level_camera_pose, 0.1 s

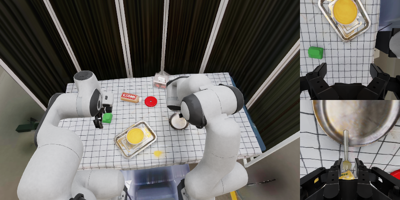R 202 1059 669, -10 91 41, -98 -2 -19, 26. L -257 810 440, -1 100 -4, 4 -4 -100, 85. Camera 1108, 0 82 57, 100 0 0
R551765417490591541402498481026 L436703360499600496504496400085

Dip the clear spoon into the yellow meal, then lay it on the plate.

R551765417492591541402500482026
